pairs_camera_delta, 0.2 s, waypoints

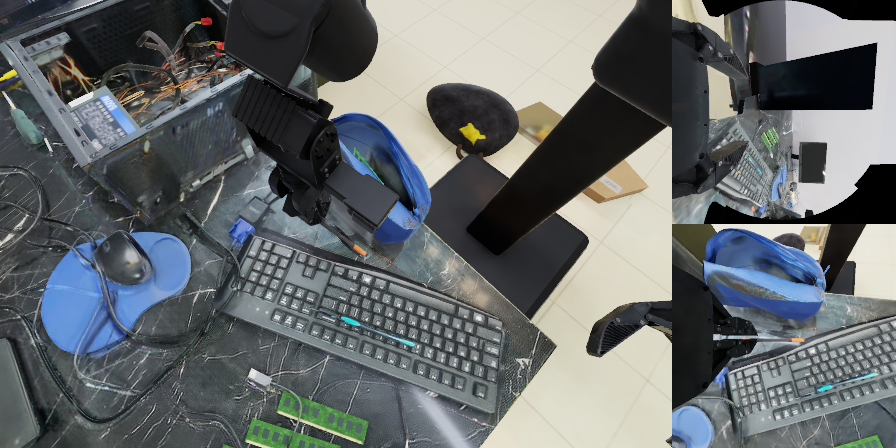R -35 -14 552, 7 32 94, -61 76 -21, 7. L 324 210 379, -81 58 1, -54 -77 34, 108. Camera 565, 2 -44 -90

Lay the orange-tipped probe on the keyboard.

R: position x=+17 y=+47 z=-23 rotation rx=-0.4 ry=-4.6 rz=-9.2 grip=-7
